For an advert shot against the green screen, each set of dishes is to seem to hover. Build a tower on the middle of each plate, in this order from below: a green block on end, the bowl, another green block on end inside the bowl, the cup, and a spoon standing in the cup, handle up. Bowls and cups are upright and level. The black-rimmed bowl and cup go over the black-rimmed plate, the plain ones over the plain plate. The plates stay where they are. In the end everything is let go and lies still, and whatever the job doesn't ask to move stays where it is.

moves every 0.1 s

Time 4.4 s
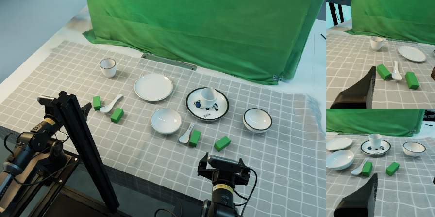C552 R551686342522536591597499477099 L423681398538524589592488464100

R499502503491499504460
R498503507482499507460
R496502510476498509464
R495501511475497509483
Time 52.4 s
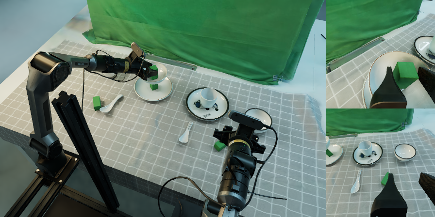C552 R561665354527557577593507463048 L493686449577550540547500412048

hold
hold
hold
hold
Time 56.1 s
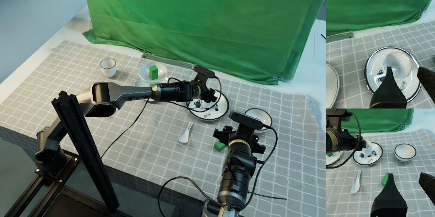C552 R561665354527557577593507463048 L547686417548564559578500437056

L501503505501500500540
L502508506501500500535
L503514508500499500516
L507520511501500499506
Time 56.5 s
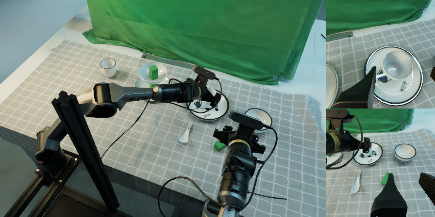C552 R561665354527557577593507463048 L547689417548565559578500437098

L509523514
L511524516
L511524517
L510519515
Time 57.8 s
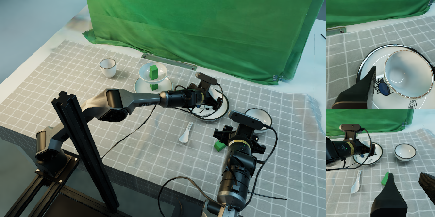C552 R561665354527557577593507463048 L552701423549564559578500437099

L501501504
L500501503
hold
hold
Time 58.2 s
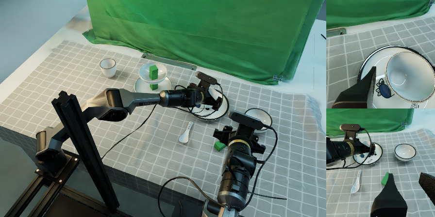C552 R561665354527557577593507463048 L552701424549563560577500437099

hold
hold
L500500500500500500460
L500500500500500500460
L500500499500500500460
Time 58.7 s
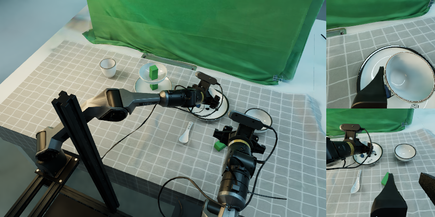C552 R561665354527557577593507463048 L552701424549563560577500437073

L500501500500500500460
L500501500500500500460
L500501499500500500460
L500494499
L500487500
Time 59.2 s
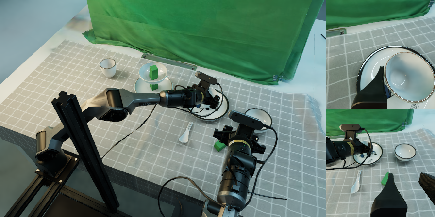C552 R561665354527557577593507463048 L552701424549563560577500437073

L499476501
L497465501
L484453506500499500490
L471444511500498500490
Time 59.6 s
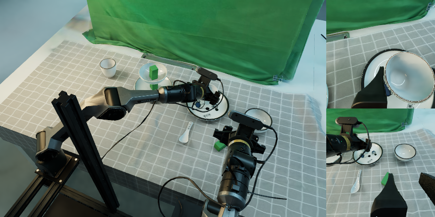C552 R561665354527557577593507463048 L550693424548564560577501437073

L456442519500497499490
L445448524500496499490
L440456526500496499490
L440459526500496499490
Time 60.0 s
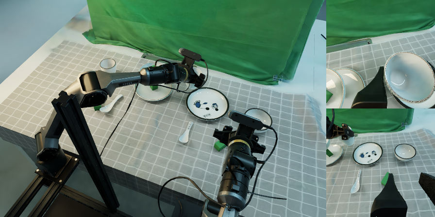C552 R561665354527557577593507463048 L535680432545564562580501441073

L441459525500497499490
L441458524501498498490
L441458523501498498490
L441459523501498498490
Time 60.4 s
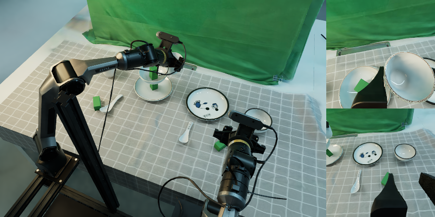C552 R561665354527557577593507463048 L512667443541565564584501445073

L445465521501498498490
L450472519500499499490
L465489513500500499490
L477502508
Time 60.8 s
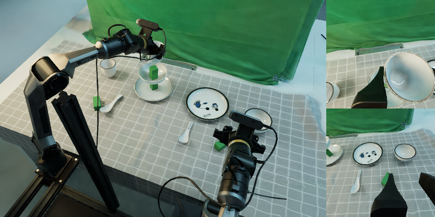C552 R561665354527557577593507463048 L495661451539565565585502448073

L491510502
L499511499501501497490
L502502498502501497490
L502495499502500497490
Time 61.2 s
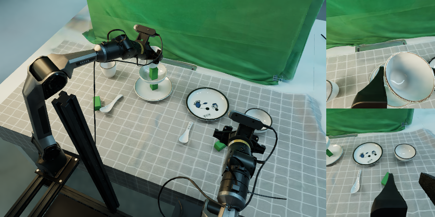C552 R561665354527557577593507463048 L493667451539566565585501448073

L502491499502501497490
L502490499502501497490
L502490499502501498490
L502490499
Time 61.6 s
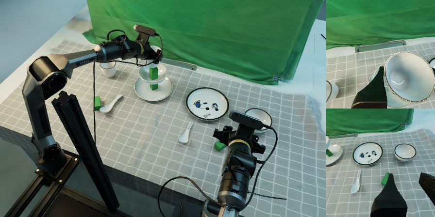C552 R561665354527557577593507463048 L493666451539565565585501448073

L502492499
L502494499
L502495500
L502497500
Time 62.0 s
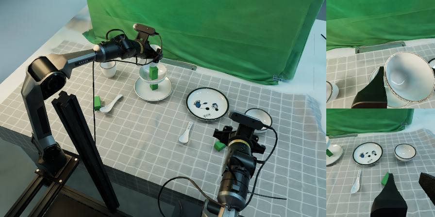C552 R561665354527557577593507463048 L494665451540564565585500447073

L501498500
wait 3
L501504500
L501509500500500499490
L501513500
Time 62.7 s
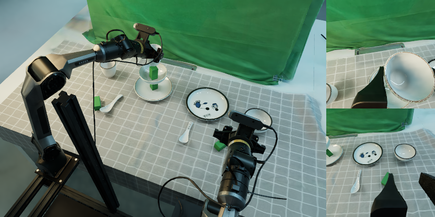C552 R561665354527557577593507463048 L494665451541563566585500447073

L500516499
L499516499
L499515500
L499513500
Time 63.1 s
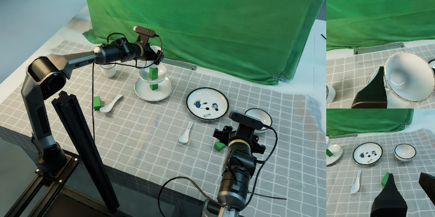C552 R561665354527557577593507463048 L494667451542562566585499447073

L498511500
L498511500
L498511500
L498510500
L498510500
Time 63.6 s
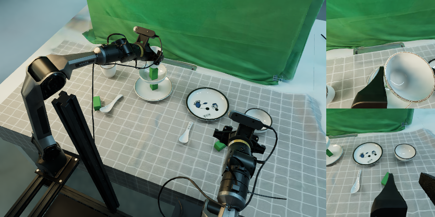C552 R561665354527557577593507463048 L494667451542562566585499447073

L499509500
L499507500
L499504500
L499502500
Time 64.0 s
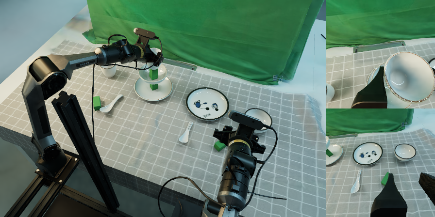C552 R561665354527557577593507463048 L494669451541563566585499447073

hold
hold
R500500500500500500510 L500501500499500500527
R500500500500500500510 L500501500499500500527
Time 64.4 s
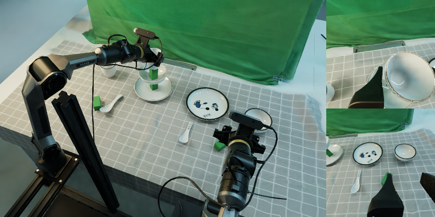C552 R561665354527557577593507463055 L494669451541563566585499447086

R500500500500500500505 L500500500500500500522
L500500500
hold
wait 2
R499504501496495495500 L498496496
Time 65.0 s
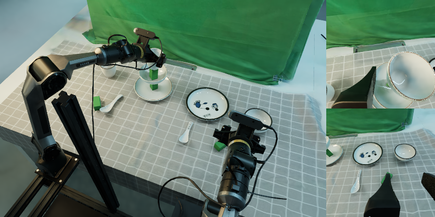C552 R561665354527557577593506463057 L494669451541563566585499447099

R498508503491489489500 L496491492499500501500
R497513505486484484500 L491481486
R497516506483481481500 L487472479
R497516507482478479500 L472477471496499505500
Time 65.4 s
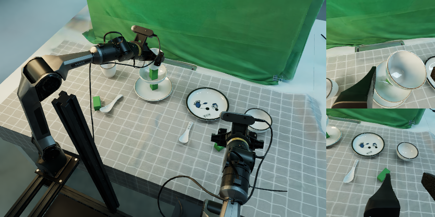C552 R560669355524563574597490476057 L492665448541564565585500447099

R498516507481476477500 L458488466491499510500
R497516507481475477500 L449520471485500515500
R498516507481474477500 L447546478481501518500
R498516507481474478500 L448562486478501519500
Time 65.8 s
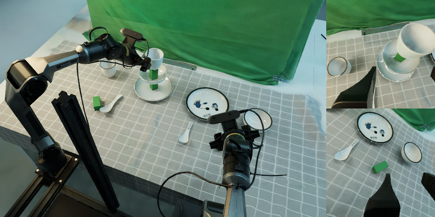C552 R559674358522572566593465507057 L479667439532576557585504447099

R498516507481473478500 L449566488476500518500
R497516507482473479500 L452565488475500515500
R498516507482472479500 L454566488474500513500
R498516507482472479500 L461556488477500510500
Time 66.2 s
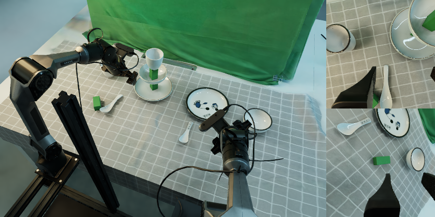C552 R557680360521580556572449547057 L461690437516593532584504446099

R498516507482472479500 L468547489480500508500
R498516507482472480500 L476536490484499505500
R499516506482471481500 L480529491486499504500
R499516506482471481500 L487518492490499502500
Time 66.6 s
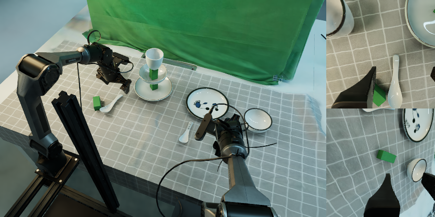C552 R556686363522586546540449576057 L454701436511598518585500447099

R498516506482470481500 L492510493494500502500
R498516506482471482500 L496505494496500501500
R498515507482470482500 L497504494497500501500
R499516506482470482500 L497504494497500501500
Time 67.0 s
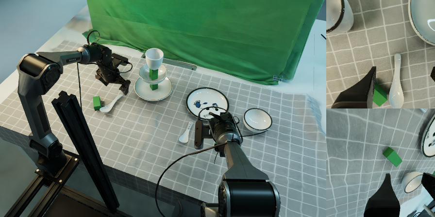C552 R555691365525590537503461592057 L453702436511598516585499447099

R499516506482470483500 L497504494497500501500
R499516505482470483500 L497503495
R499515506482470483500 L498502497
R500513504484474486500 L499501498
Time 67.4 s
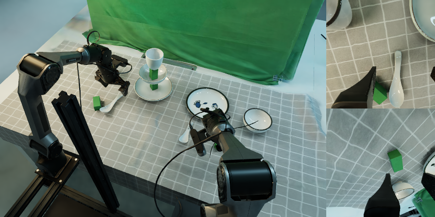C552 R554696368529591530466481592057 L452702434510599514585499447099

R501511503486479488500
R501509502488482490500
R501509502489483491500
R501506501492489493500
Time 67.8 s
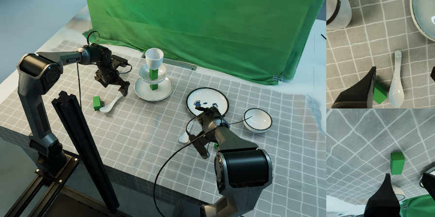C552 R553699369532591526448494585057 L452703434510599513585499447099

R502504500495494496500
R502502499497498497500
R502501499497499498500
R502501499
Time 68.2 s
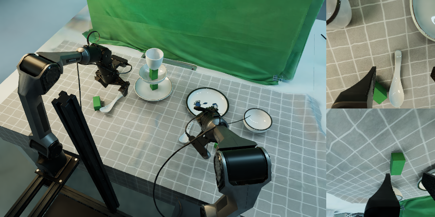C552 R553699369533591525443498582057 L452703434510599513585499447099

R502501499
R502501499
hold
hold
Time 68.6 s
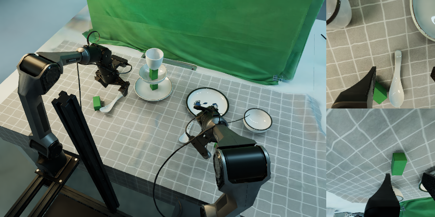C552 R554700369534591524443500582057 L452703434510599513585499447099

hold
hold
R502506501
R503512502
R504522504501500500500
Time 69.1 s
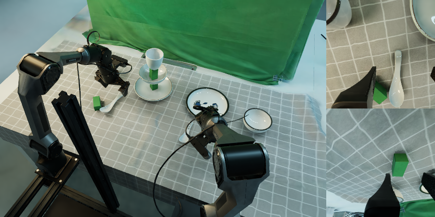C552 R554702369535591523442502581057 L452703434510599513585499447099

R506529504
R506529504
R505526504
R504520503
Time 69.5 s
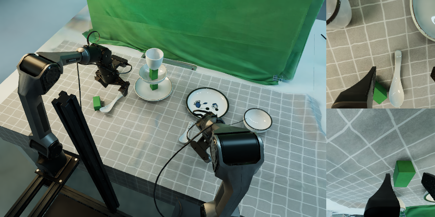C552 R556710371535591523442502581057 L452703434510599513585499447099

R503516502
R503513501
R502511500
R501508499
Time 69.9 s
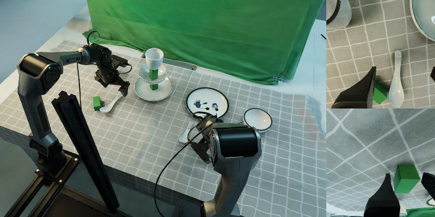C552 R557714372535591523442502581057 L452703434510599513585499447099

R500505498
R500504498
R500503497
R500503497
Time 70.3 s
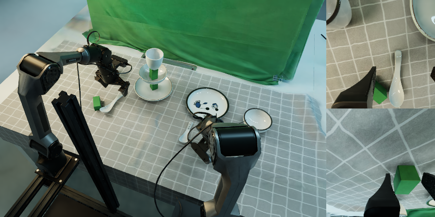C552 R557714372535591524442502581057 L452703434510599513585499447099

R500503497
R500502498
hold
hold
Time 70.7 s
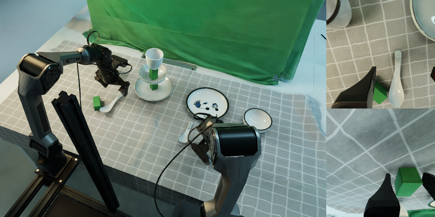C552 R557715371535591523442501582057 L452703434510599513585499447099

hold
hold
R500500500501500500460
R500500500501500500460
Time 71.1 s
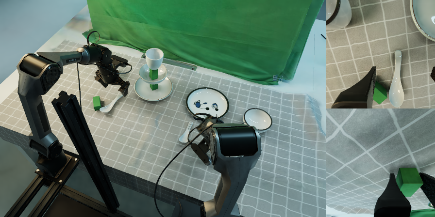C552 R557715371534591524442501582036 L452703434510599513585499447099

R500499501501500500460
R500499501500500500472
R500499501500500500472
R500499501500500500472
R499492501
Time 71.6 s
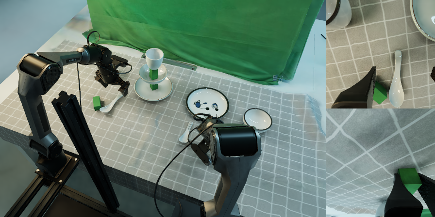C552 R557715371534591524442500582028 L452703434510599513585499447099

R499485501501500499490
R499472502502501500490
R500462503503502500490
R499460510510508504490
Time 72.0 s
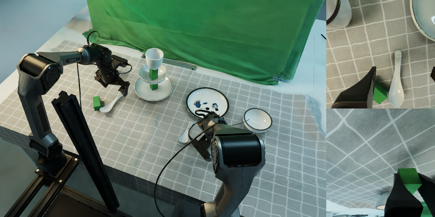C552 R557708372534590526443498582028 L452703434510599513585499447099

R498463517517515509490
R497474524522520514490
R497482528525523517490
R495487532526523520490
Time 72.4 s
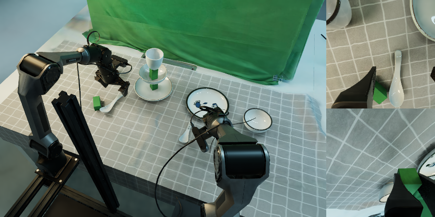C552 R557700377531588537461476589028 L452703434510599513585499447099

R494488534526523521490
R495489533525522522490
R496491533523522523490
R495493532521521525490
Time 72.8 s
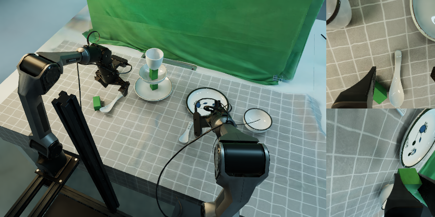C552 R556696388522580556499443582028 L452703434510599513585499447099

R495494531520520527490
R495492533520519529490
R495491534519518530490
R494490535518517531490
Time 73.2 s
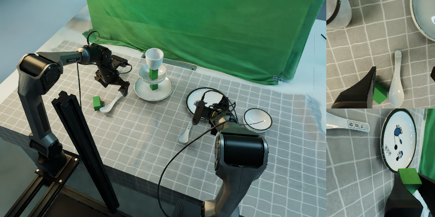C552 R555696397512573567534433566028 L452703434510599513585499447099

R494489535517517533490
R495488535516516535490
R494488534515515536490
R493488533514513536490
